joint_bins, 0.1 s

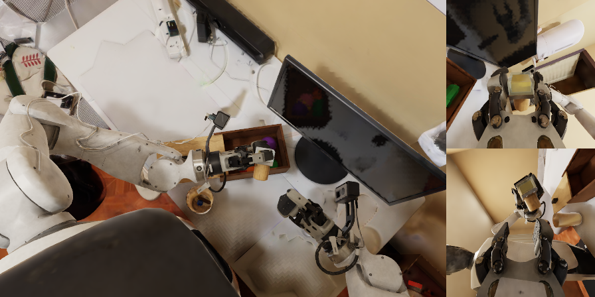R joints 0 -53 -34 -78 96 -32 58, 383 -1 250, -13 99 2, -14 0 -99, 53. L joints 77 -42 -35 -111 -7 -13 34, 416 105 237, 88 -47 12, -28 -27 92, 47. Camera 200 -2 1041, 17 22 -96, 79 -61 0

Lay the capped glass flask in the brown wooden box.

128 128 128 128 128 128 128 114 127 127 127 128 121 125 124 10
